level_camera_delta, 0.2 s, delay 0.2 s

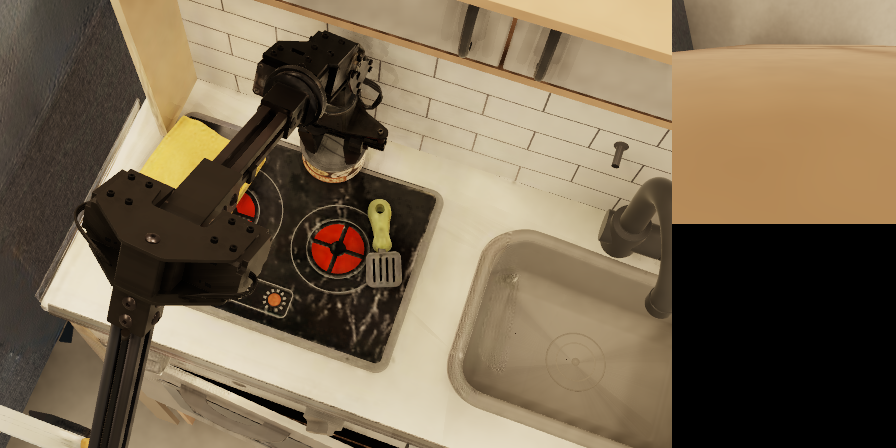R -1 834 408, 2 100 3, 94 -1 -34, 31. Camera 878, 0 93 36, 100 0 0

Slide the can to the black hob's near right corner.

R492506486497500502499
